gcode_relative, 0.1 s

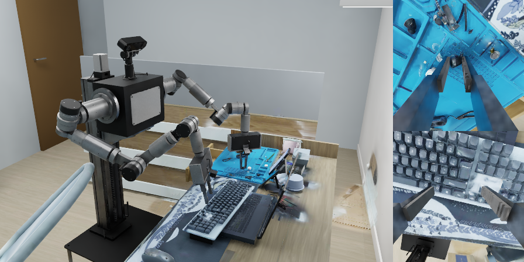R 598 -171 103, 20 6 -98, 27 -96 -1, 67. L 566 257 44, 0 1 -100, -73 -68 -1, 17. Base. Camera 1157 -1223 809, -47 81 -34, 86 50 0

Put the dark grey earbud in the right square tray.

T1 G91 G1 X0.0 Y0.0 Z0.0 A0.0 B0.0 C0.0 S66.9
T2 G91 G1 X3.0 Y0.4 Z1.1 A-0.2 B0.0 C0.4 S12.0
